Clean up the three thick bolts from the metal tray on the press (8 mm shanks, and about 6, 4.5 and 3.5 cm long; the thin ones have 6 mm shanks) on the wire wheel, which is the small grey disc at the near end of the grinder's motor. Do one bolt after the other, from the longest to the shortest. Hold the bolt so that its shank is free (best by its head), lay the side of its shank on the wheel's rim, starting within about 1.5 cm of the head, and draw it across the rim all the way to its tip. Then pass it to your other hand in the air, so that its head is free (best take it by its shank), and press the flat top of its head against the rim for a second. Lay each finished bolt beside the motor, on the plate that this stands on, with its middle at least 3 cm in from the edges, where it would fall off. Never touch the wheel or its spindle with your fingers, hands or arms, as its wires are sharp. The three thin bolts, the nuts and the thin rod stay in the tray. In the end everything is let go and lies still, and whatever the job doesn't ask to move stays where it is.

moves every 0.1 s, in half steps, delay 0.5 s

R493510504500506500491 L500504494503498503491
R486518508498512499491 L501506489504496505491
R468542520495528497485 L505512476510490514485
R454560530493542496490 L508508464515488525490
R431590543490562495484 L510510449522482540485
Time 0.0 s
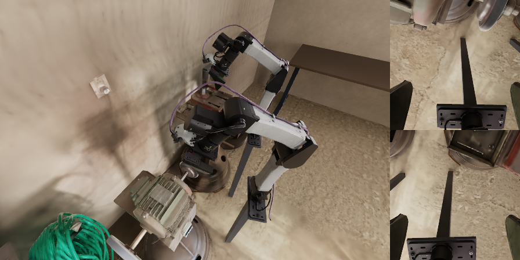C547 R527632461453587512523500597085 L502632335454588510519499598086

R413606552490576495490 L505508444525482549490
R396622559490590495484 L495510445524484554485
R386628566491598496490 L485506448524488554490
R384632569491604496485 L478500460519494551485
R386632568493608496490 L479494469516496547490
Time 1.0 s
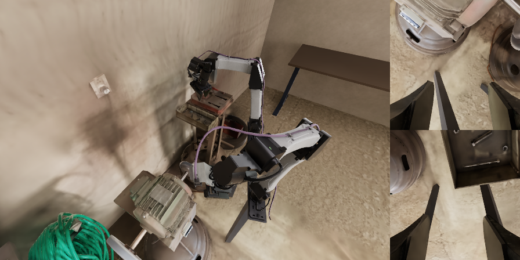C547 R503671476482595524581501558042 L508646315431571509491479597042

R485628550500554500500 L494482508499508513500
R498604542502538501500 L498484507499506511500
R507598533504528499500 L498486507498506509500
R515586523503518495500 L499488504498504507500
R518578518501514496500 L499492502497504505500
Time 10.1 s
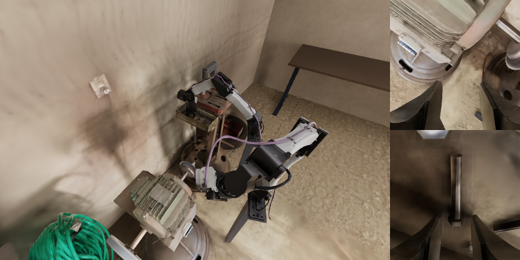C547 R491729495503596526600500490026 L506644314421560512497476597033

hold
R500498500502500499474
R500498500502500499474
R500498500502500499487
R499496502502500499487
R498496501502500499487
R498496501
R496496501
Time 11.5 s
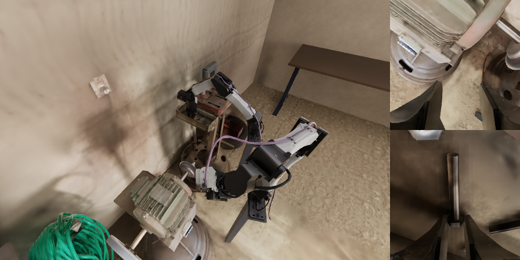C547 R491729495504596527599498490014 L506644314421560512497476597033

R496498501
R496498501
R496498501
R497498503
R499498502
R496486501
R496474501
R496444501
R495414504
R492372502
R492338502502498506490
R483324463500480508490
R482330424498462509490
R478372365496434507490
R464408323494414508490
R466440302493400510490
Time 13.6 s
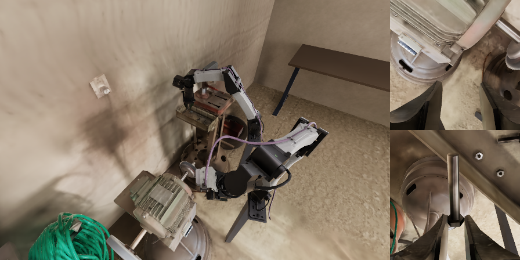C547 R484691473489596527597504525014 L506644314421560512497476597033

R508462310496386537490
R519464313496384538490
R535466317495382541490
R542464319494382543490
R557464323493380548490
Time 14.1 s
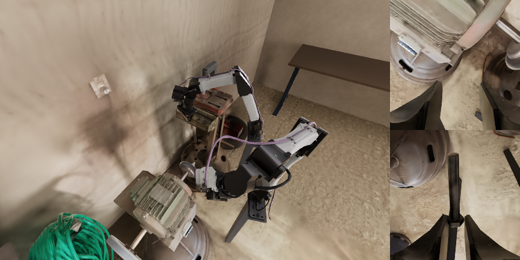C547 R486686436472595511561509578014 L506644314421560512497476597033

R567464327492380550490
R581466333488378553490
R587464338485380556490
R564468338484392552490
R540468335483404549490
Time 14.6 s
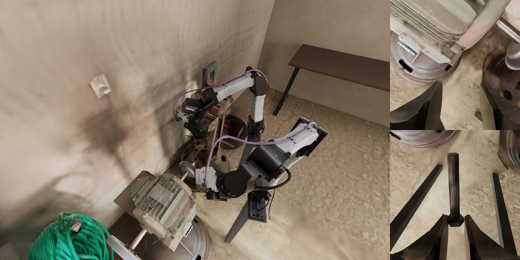C547 R499682401459590485494514599014 L506644314421560512497476597033

R495474343482428540490
R469484355484448532490
R448488376486466523490
R441480388485476519490
R449472409484482517490
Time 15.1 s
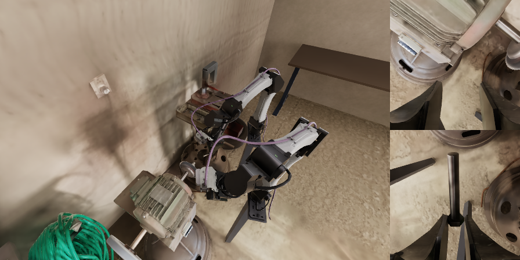C547 R519680373462580454430507571014 L506644314421560512497476597033

R456474421484484515490
R467482435485486513490
R473486441486488510490
R479486448488488510490
R482484453486488510490
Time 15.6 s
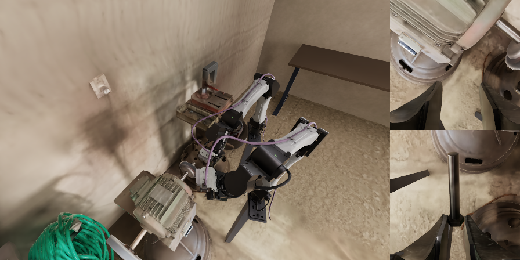C547 R514680355465577447418502557014 L506644314421560512497476597033

R486484460488488510490
R487488462488488510490
R487488462488490510490
R487488462488490510490
R488486466488490510490
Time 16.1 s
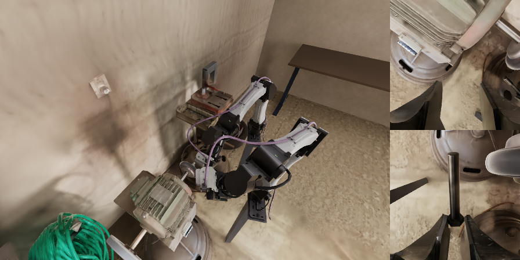C547 R511680350465576446417501556014 L506644314421560512497476597033

R490486474490492507490
R491486482491494507490
R493492490495498504490
R497498497
hold
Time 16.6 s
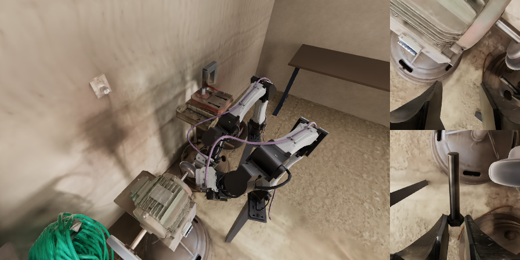C547 R511680348465575444416501554014 L506644314421560512497476597033

hold
R501502504
R501502502
R501502504
R501502504
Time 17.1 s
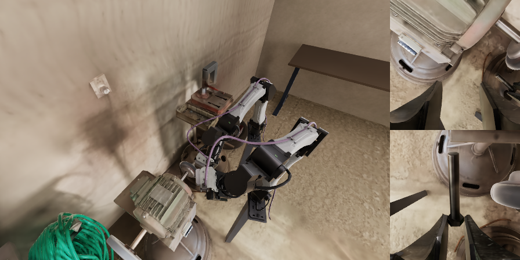C547 R509678345464571440414500551014 L506644314421560512497476597033

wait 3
R497502503
R493502506
R484500509
R476498511502498499490
R472498512
R470502519
R479506521505498496490
R487508520505498494490
R493508519505498494490
R495508518
R498508515
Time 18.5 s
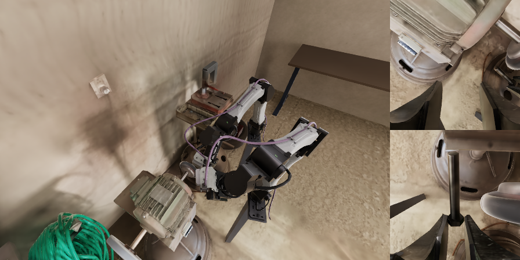C547 R505677345463570439414500551014 L506644314421560512497476597033

R499506513
R501506512
R499506511
R499508513
R499506511
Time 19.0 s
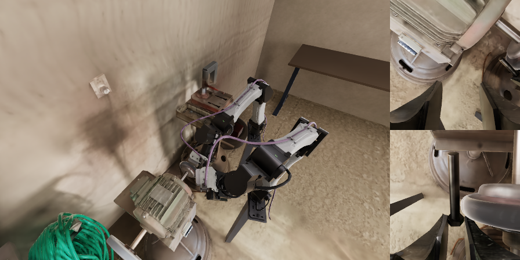C547 R503677346464571439414500551014 L506644314421560512497476597033

R502504508
hold
hold
hold
hold
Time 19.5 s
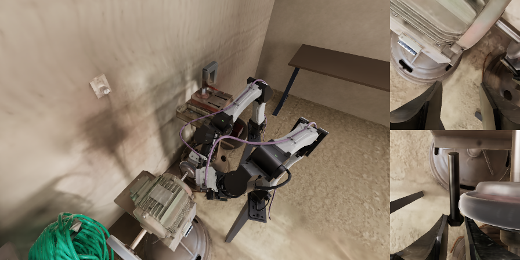C547 R503678348465572440414501550014 L506644314421560512497476597033

hold
R498498499
R495498497
R495498497
hold
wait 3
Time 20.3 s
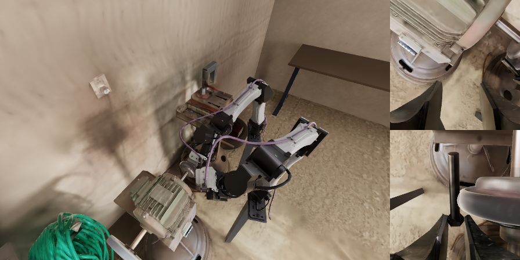C547 R503678348466572440414501550014 L506644314421560512497476597033

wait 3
R496500501
R494500502
R496500507
R495502512
R495504518
R496508524
R500510529
R502514535
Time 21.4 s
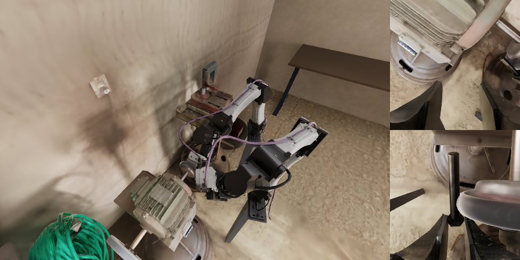C547 R502678347466572440413501550014 L506644314421560512497476597033

R504512534502504506490
R503502530500504508490
R501488527497504511490
R501478525496502514490
R502472522496502514490
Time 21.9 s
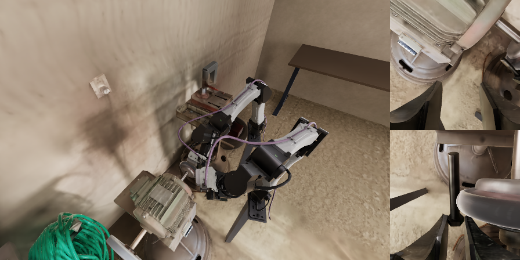C547 R503680349470573439412504548014 L506644314421560512497476597033

R502474522496502514490
R502476522495504512490
R503480524495504512490
R503480524495504512490
R503482524495504512490
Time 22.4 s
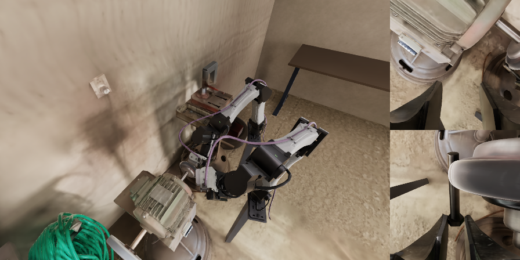C547 R505685354471575441413504549014 L506644314421560512497476597033

R502482522495502512490
R504482520495502512490
R516476518496500514490
R528470519494498514490
R538460510493480525490
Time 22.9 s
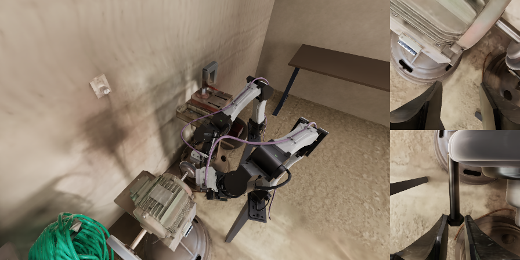C547 R507686357470575441413504549014 L506644314421560512497476597033

R544454500492462538490
R540456480491442548490 L512506511501508496500
R536460467489430555490 L521512523500518492500
R534460453488420560490 L547526549498540484500
R537460448489416562490 L567536572498558478500
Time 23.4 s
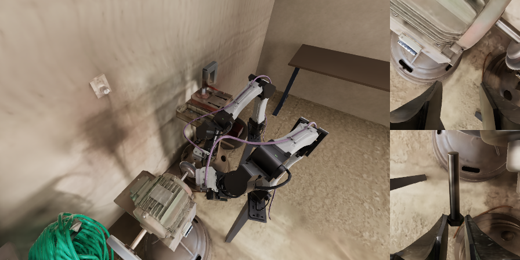C547 R510685362469575441413502549014 L506644314421560512497476597033

R536456446487414564490 L582546591500574471500
R538454445486412567490 L592550603501580466500
R542456450485416563490 L591554607501582468500
R543458454486420558490 L589556606502578470500
R543464461487430549490 L570558590504560476500
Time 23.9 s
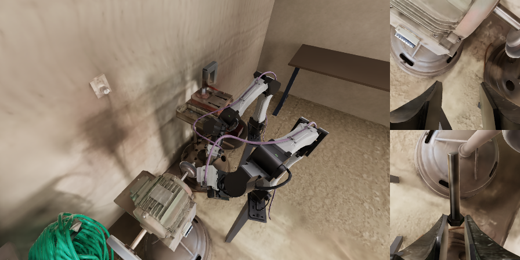C547 R514682359475566429403479514014 L510647317427566519505478597033

R541468463489438543490 L555564576504544478500
R537476471492452531490 L536552552504524484500
R535480475494462523490 L521540531501512489500
R530484481496474514490 L513526515500504494500
R527488486496482507490 L506518507
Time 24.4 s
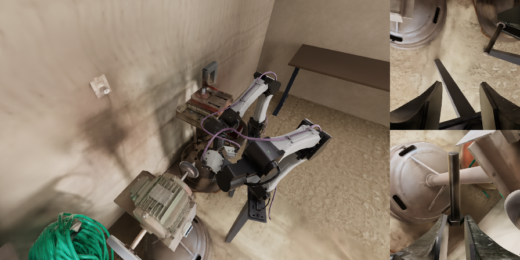C547 R517678352491557419418449474014 L522656334454577544545477586033

R526492488497488503490 L507514504
R524494489496490501490 L507512504
R524494489498490499490 L510512505
R524494489498492499490 L510512505
R521494492498494499490 L509510504
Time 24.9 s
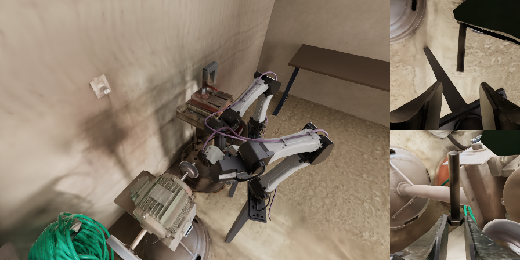C547 R519676350497555416433437461014 L526661341464579550553473580033

R513496496 L505506503
R509496502 L502504501
R505496503
R505498503
R505498503
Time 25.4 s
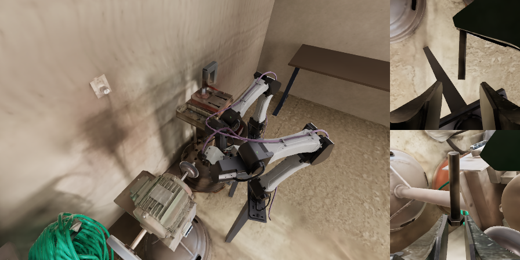C547 R521675348500554416435436459014 L526663341465579550552472580033

R503498503
R503500503
R501502502
R501504502
hold
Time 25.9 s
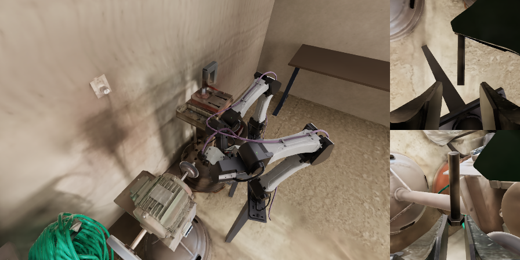C547 R522675348501554416435436459014 L527663341465579550552472580033

hold
hold
hold
L501506504
L500514508
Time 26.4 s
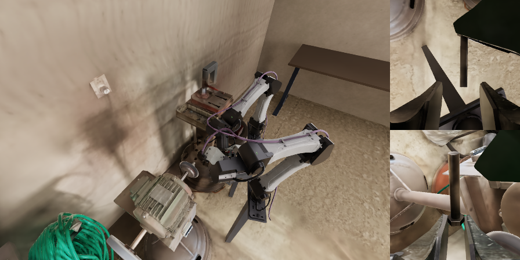C547 R522675348501554416435436459014 L527663341465579550552472580033

L500528515
L497538518
L494538514501498502494
L489532512501498504494
L485520506501496504494
L487514506
L488506501
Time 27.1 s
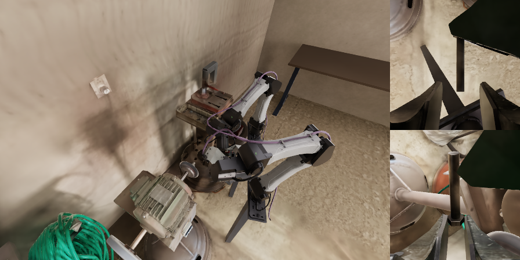C547 R522675348501554416435436459014 L528667344467579551553471579033

L492502500
L491498498
L496498499
hold
hold
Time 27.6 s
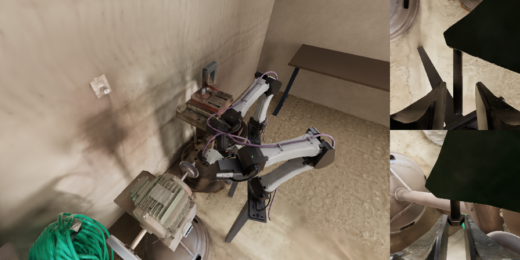C547 R522675348501554416435436459014 L528673346467579552553470580026

hold
L498498499499500502475
L498500501499502502475
L498500501500502500488
L498500501500500500494
L498500501500502500494
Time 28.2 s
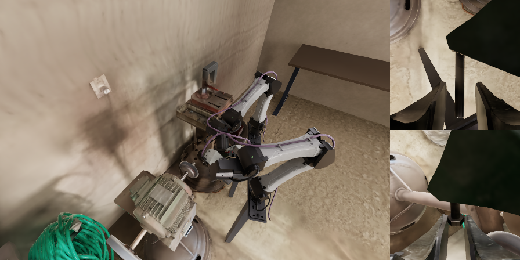C547 R522675348501554416435436459014 L527672346466579551552471580026

L498500501500502500494
R500500500500500500514
R500500500500500500513
R500500500500500500511
hold
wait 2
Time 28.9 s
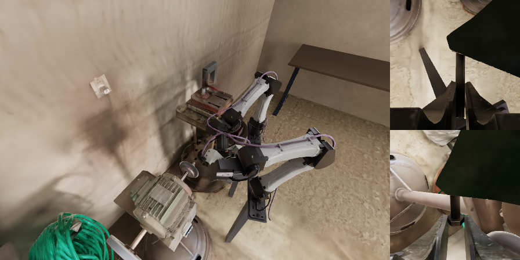C547 R522675348501554416435436459015 L527672346466579551552471580008

R493498512
R486498523
R473500549500506494500 L505494494
R463502573501512489500 L509492489
R459514591507534473500 L506486477496498509494
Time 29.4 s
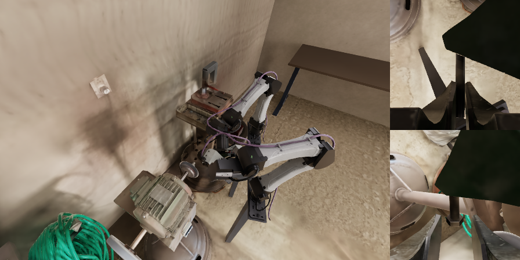C547 R522675348501554416435436459026 L527673346466579551552471580008

R467522595509552458500 L499478467492496515493
R471534600513572442500 L481474470488496522493
R466548614517588429500 L466474476485496527493
R463554623519598422500 L452480478481496528493
R464556629520604419500 L438480474480492533493
R466548626517608422500 L430486481482492530493
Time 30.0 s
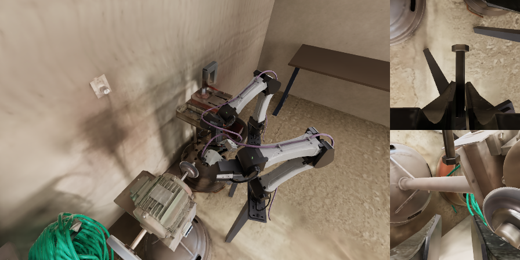C547 R513675360492554416425442470026 L526672343462579549553475581008

R467546624515612423500 L430490487485490527493
R478548627512616426500 L439496497489490520493
R489548628510620426500 L449506502495490510493
R495542628507622431500 L461510501497490505493
R497536626506624436500 L469510501499490502493
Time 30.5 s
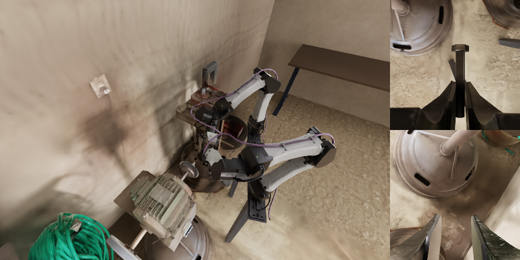C547 R505681381472567431404478518026 L519669339450576541555491583008

R501532627506626440500 L480506497499490502493
R507532625507626444500 L486504496501490502493
R511528626506628448500 L492504494501492502493
R517526624507630452500 L494504495501492502493
R519522626506632457500 L494506495500494500493
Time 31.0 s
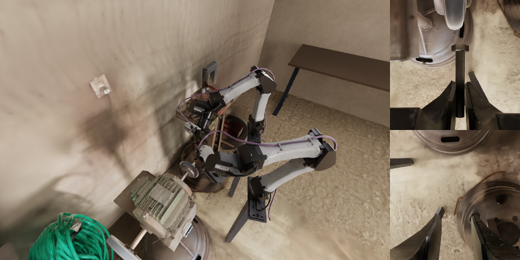C547 R501687404461582458438510578026 L510669340445574538555499583008

R523520624509632460500 L496506495500494500493
R528518627511634466500 L497504497
R535516627514634469500 L498502499
R540514632517634472500
R545512635518634476500
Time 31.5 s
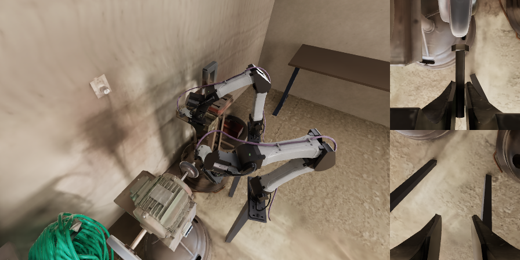C547 R500689426463592488514519597026 L509669340444574537554500584008

R550514638521634479500
R556516638524632481500
R556550630524622481500
R558582621521612479500
R553612591517582479500
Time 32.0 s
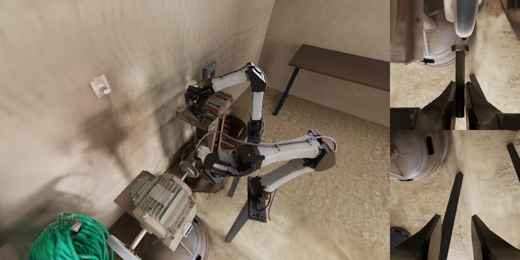C547 R502690449476596517582511556026 L509670340443574535552500585008

R548626567513556482500
R539620543510532485500
R529606535509520489500
R520584532510512491500
R520570527508510491500
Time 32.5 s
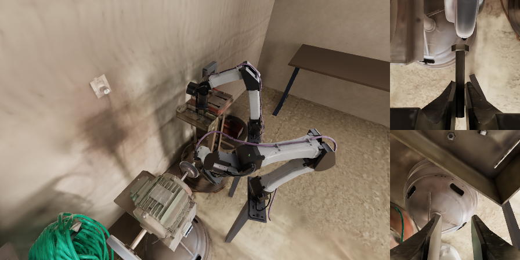C547 R508698472500594534599505487026 L509670340443574535552500585008

R524558524507506490500
R527554521507506488500
R530542518504504486500
R534534515504504484500
R535528513503504482500
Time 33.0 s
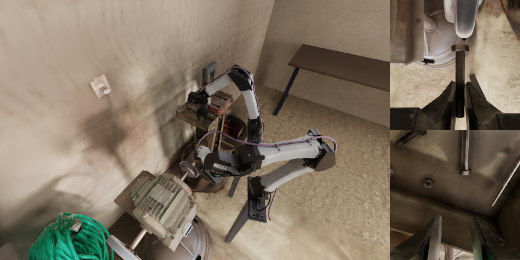C547 R511715475505594535597504474026 L509670340443574535552500585008

R536526510503504482500
R538526510503502480500
R538526510503502480500
R536522508501502483500
R526512505502502487500
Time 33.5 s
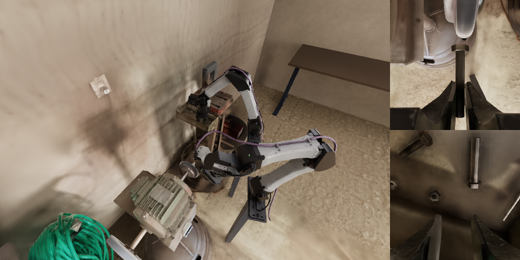C547 R509719477503593536596507473026 L509670340443574535552500585008

R519504501501500489500
R515502496500500492500
R511502495
R505500494
R501500496
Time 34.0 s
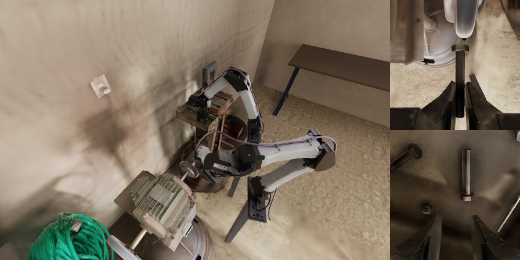C547 R512722479509592537596503471026 L509670340443574535552500585008

hold
R498500499
R496500499
hold
R496500499
